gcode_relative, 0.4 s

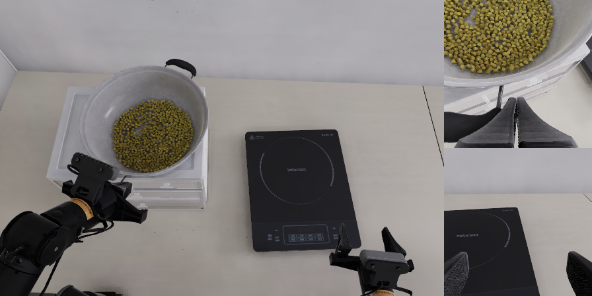R 181 -304 185, 96 -4 -28, -4 -100 1, 85. L 218 201 300, 61 -26 -75, -33 -94 6, 0. Camera 3 2 935, 44 2 -90, 5 -100 0

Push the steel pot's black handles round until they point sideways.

T1 G91 G1 X32.4 Y16.0 Z32.9 A5.4 B7.9 C2.6 S32.4
T2 G91 G1 X15.1 Y39.1 Z-0.6 A0.6 B0.1 C4.3 S0.0
